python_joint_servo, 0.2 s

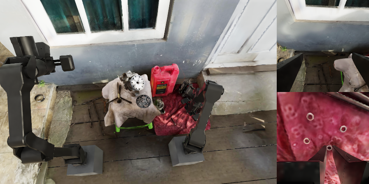R joints -25 142 60 -9 -1 45, 287 -430 -296, -2 2 -100, -94 -35 1, 10. L joints 0 81 109 -68 0 -1, 349 303 293, 77 0 -63, 1 -100 1, 86. Camera -126 -22 762, 52 -3 -85, -9 -100 -2
right.servo_j([-0.437, 2.484, 1.050, -0.164, -0.010, 0.779])
right.gripper.move(0.010)
left.servo_j([0.008, 1.407, 1.898, -1.180, 0.006, -0.010])
left.gripper.move(0.086)

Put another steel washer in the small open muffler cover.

right.servo_j([-0.438, 2.486, 1.050, -0.171, -0.001, 0.781])
right.gripper.move(0.003)
